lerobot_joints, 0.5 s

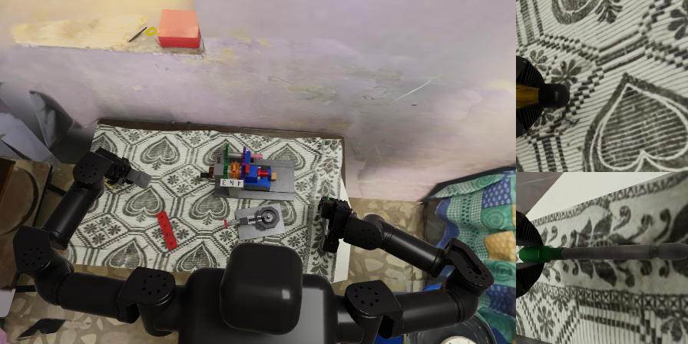R joints -51 -76 77 -136 63 -10 67, 368 -241 56, 49 -4 -87, 13 99 3, 17. L joints -56 83 -69 -95 -22 -5 -72, 406 533 59, 7 22 -97, -94 35 1, 12. Camera 68 15 1243, 32 1 -95, 6 -100 1
{"right_j1.pos": -50.7, "right_j2.pos": -76.5, "right_j3.pos": 76.9, "right_j4.pos": -136.1, "right_j5.pos": 63.5, "right_j6.pos": -10.0, "right_j7.pos": 67.0, "right_grip.pos": 18, "left_j1.pos": -56.1, "left_j2.pos": 83.2, "left_j3.pos": -69.0, "left_j4.pos": -94.7, "left_j5.pos": -22.2, "left_j6.pos": -4.7, "left_j7.pos": -71.9, "left_grip.pos": 13}

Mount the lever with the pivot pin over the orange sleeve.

{"right_j1.pos": -59.1, "right_j2.pos": -69.4, "right_j3.pos": 68.8, "right_j4.pos": -132.4, "right_j5.pos": 49.4, "right_j6.pos": -11.9, "right_j7.pos": 64.5, "right_grip.pos": 0, "left_j1.pos": -63.5, "left_j2.pos": 86.0, "left_j3.pos": -61.4, "left_j4.pos": -99.0, "left_j5.pos": -7.7, "left_j6.pos": -5.1, "left_j7.pos": -77.6, "left_grip.pos": 0}
